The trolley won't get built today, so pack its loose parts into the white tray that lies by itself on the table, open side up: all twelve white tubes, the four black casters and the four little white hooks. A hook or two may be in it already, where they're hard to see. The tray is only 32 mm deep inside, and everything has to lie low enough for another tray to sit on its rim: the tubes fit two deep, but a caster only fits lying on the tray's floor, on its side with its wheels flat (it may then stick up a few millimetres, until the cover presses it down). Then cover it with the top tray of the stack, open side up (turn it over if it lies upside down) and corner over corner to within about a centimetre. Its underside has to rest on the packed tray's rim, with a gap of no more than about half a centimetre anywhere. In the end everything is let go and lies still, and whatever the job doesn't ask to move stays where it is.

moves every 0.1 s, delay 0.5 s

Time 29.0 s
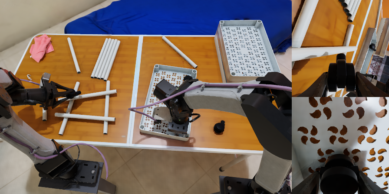C560 R522679320502600500523500597044 L419661352575556537549417526032

R500484499 L536497495499509501500
R500476500 L542497493499511501500
R499474501 L535497494499509501500
R498464509 L534497494500508501500
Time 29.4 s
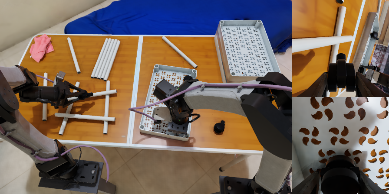C560 R521679320501600500523500597044 L433660350579556525553417518032

R499457514 L536496494500508501500
R501452518 L542496494500510501500
R503459515 L535496495500508501500
R509470521 L533497496500507501500
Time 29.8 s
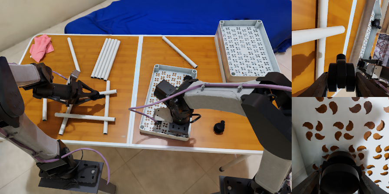C560 R522678319503600497523502597044 L444661348581557516555418513032

R513479527 L535497495500507501500
R514484538 L541497494500509501500
R511490532 L534497495500508501500
R511495531499497498500 L533497497500507501500
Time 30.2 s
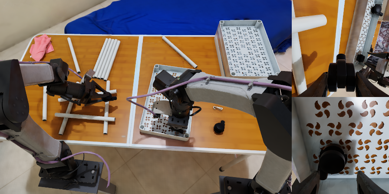C560 R521668324501600499524501597044 L458661346582557504557418505032

R512495532499496498500 L535497500501508501500
R512493541500496499500 L542498501501510501500
R511494532500497499500 L532498502501507501500
R513494531500497499505 L524499503501504501500
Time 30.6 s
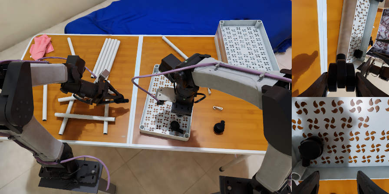C560 R525663334499600500526500596044 L470660342582557494557418499032

R513495531499497498505 L519499503501503502500
R513494539499497499500 L523499503501505502500
R511495530 L519499502502504502500
R514495527 L511499503
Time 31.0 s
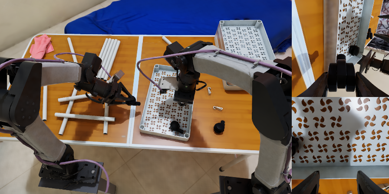C560 R528663344500600500525500597044 L480660340581557486556418493032

R512495523498497498500 L503499503
R511495526499497499500 L501500504
R510496522 L501500504
R511497516498498498500 L501500504
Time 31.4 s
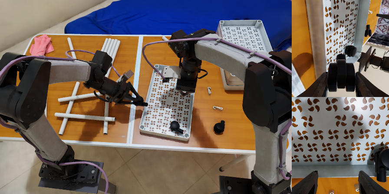C560 R531663355500600500525500597048 L486660340580556481556417490032

R509496513 L500500504
R507496510 L500499503
R507497508 L500498503
R507497507 L501497502
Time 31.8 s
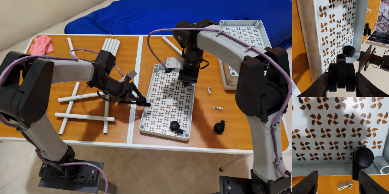C560 R534663365500600501524500597048 L488660340580556480556417490032

R508498508 L501497501
R507498508 L501498500
R507498508 L501498499
R506498504 L501498499
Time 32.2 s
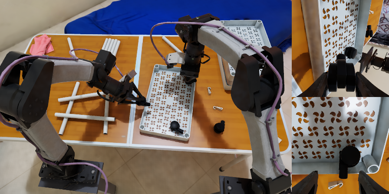C560 R536662370500600500523500597048 L488661340579558481557419490032

R505498501 L500498500
R505498500
R504497501
R504497501
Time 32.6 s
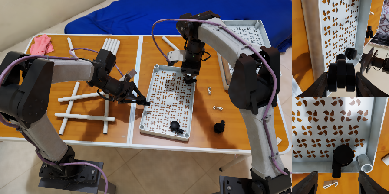C560 R537662372500600500523500597048 L488661341579558481558419489032

R504498501
R503500500
R502500500
hold
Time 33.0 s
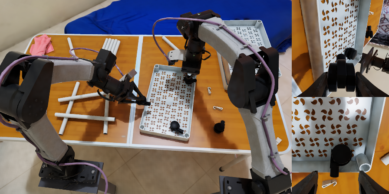C560 R537662373500600499523501597048 L488660341579558481557419489032

hold
R502511502
R502523502
R503531502
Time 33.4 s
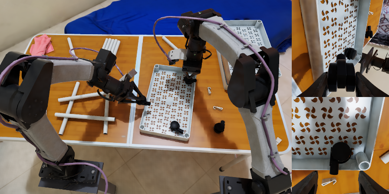C560 R538662373500600498523501597048 L488660341579558481557419489032

R503534502
R500530505
R499527506
R499525505
R499525503
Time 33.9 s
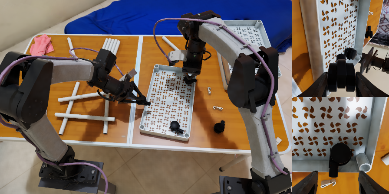C560 R538666372501600497522503597048 L488660341579558481557419489032

R499518502
R500512501
R500507501
R500505500
